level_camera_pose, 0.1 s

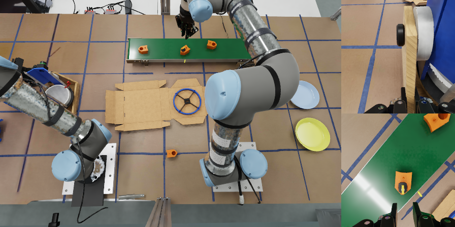R 84 764 677, 0 100 0, 68 0 -73, 24. L -673 918 494, 74 67 4, 5 0 -100, 12. Camera 987, 1 95 31, 100 -1 0
R521691419500600500568500427024 L332730373574567504505500400012

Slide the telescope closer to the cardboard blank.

L336730370574567499499500400000
